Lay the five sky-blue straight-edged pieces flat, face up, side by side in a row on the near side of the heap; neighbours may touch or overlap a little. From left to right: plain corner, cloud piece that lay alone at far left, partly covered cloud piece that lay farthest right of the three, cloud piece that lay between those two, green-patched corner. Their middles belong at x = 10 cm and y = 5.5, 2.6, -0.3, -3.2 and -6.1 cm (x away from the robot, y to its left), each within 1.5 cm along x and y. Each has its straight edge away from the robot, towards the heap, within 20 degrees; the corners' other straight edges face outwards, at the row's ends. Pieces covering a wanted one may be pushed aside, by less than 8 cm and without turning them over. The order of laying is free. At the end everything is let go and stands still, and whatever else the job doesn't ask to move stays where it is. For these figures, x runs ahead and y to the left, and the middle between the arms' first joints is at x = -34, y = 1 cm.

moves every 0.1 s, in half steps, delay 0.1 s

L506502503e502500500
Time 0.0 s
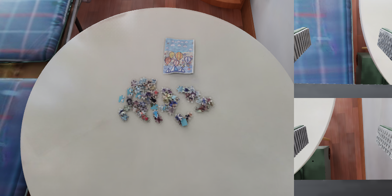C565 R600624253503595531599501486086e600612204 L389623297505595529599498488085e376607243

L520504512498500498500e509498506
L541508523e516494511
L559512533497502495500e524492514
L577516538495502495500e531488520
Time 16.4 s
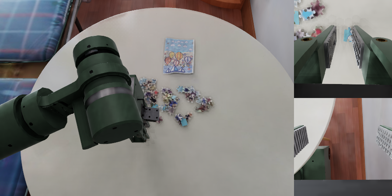C565 R600624253503595531599501486086e600612204 L493649296511599502500502400021e421580258

L505504531509458495500e507518481
L504502535509452494500e510518479
L499502538509450494500e512518478
L497502540509446494500e512518476
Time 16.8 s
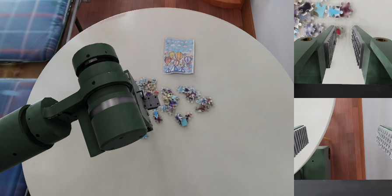C565 R600624253503595531599501486086e600612204 L494649304512598513534508406021e423584254

L493502539508442491500e513518474
L489500539508442489500e511520472
L485500538510442488500e512520470
L479500537510442488500e509520471
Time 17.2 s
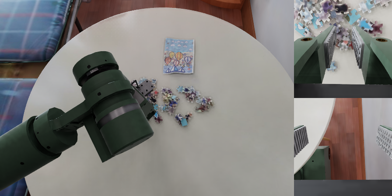C565 R600624253503595531599501486086e600612204 L492649314511596526572510432021e426587249

L476500534508444487500e511516473
L474500530508448489500e511514473
L473500526508452489500e510512475
L476498522508458489500e508512477
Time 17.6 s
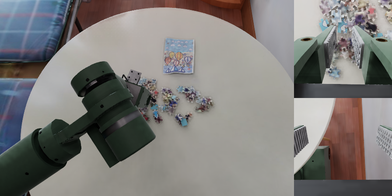C565 R600624253503595531599501486086e600612204 L487648322507593537595505469022e428591243

L476500518508464491500e508508479
L477500514505472493500e507508483
L482502507503480496500e506504489
L489502502502488498500e503502492
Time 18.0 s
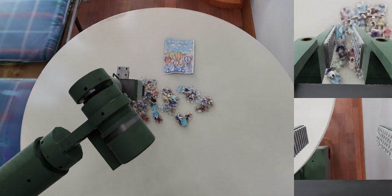C565 R600624253503595531599501486086e600612204 L483648326502590543600500496022e429593239

L496502501e501502496
hold
hold
hold
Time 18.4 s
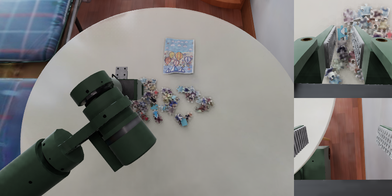C565 R600624253503595531599501486086e600612204 L482648326502590544600499497022e429593239

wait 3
L498508502500492500500
L497514506500484500500
L499512506500490500494e490490525
L501510506500498500494e479498529
L497508506500500500494
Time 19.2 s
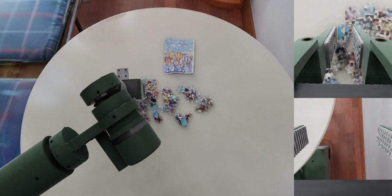C565 R600624253503595531599501486086e600612204 L482651327499590544600499505015e429591241

L500506502
L500504500
L498504500e482498521
L500504500500500500494e477498526
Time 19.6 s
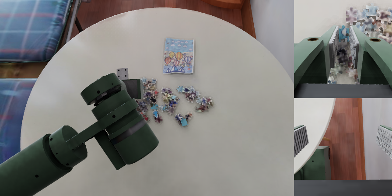C565 R600624253503595531599501486086e600612204 L482652327499590544600499504015e427591243

L497500504502500502494
hold
hold
L498498500
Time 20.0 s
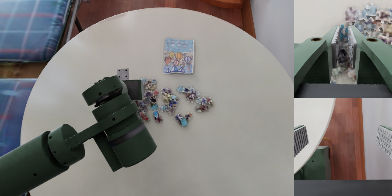C565 R600624253503595531599501486086e600612204 L482652328499590544600499505011e424591246

L498494500
L493494503e483498517
L489496504e476500520
L485496505
